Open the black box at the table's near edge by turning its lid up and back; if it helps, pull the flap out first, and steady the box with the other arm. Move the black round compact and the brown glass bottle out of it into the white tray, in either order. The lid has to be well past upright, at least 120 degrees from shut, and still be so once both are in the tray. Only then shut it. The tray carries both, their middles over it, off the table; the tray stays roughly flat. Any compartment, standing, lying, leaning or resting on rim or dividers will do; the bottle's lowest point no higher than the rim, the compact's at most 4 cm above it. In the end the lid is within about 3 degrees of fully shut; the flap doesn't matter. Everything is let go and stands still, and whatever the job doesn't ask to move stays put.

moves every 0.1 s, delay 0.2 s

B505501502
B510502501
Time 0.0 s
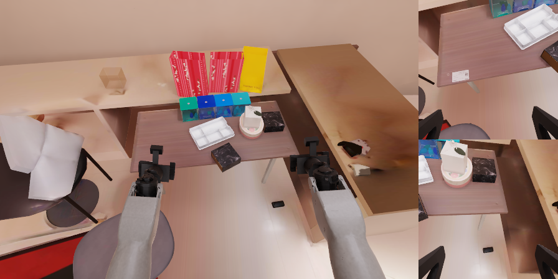C553 R593681368511559580599483499089e583652216 L447687363494564577599512497089e453653213 E500553

B514503501
B518505500
B519505500
B519506500
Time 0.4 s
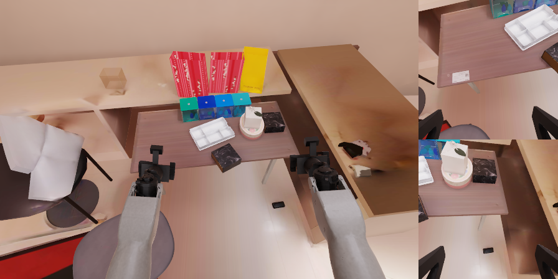C553 R593681368511559580599483499089e583652217 L446687364494564577599512497089e453653213 E500553

B519506500
B519506500
B520506500
B520506500
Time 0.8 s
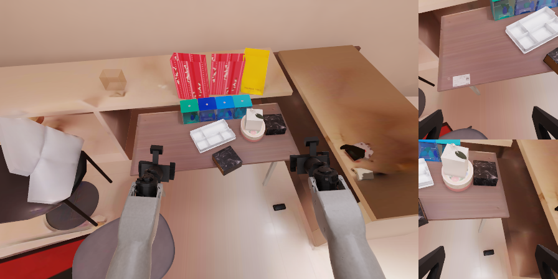C553 R592681363511559580599483498089e581652211 L446687358495564577599512497089e452653208 E500553

B520506500
B520506500
B519506500
B519506500
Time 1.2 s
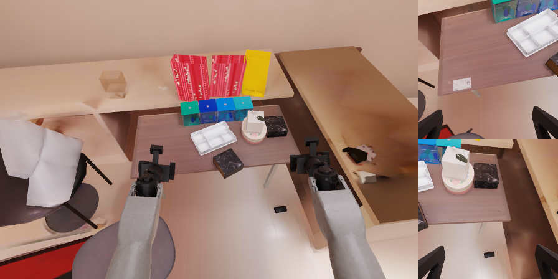C553 R595681364512559580599483498089e583653212 L448687361495564577599512496089e454653210 E500553

B519506500
B519506500
B519506500
B519506500
